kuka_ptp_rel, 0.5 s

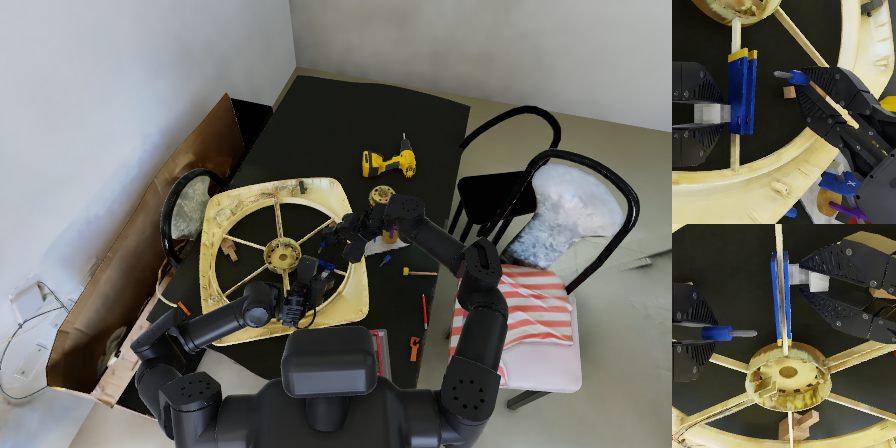R joints -79 -33 88 -66 11 -31 44, 584 2 102, 24 58 -78, 32 71 63, 13. L joints -47 44 -65 -123 95 34 63, 465 11 69, 66 -27 -70, -37 -93 0, 18. Camera -105 -22 1185, 57 -1 -82, -4 -100 -2

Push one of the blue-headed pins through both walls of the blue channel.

R: PTP_REL {A1 0.79, A2 0.48, A3 0.32, A4 -0.30, A5 1.68, A6 -0.51, A7 -1.96}
R: GRIP(0.0)
L: GRIP(0.0)
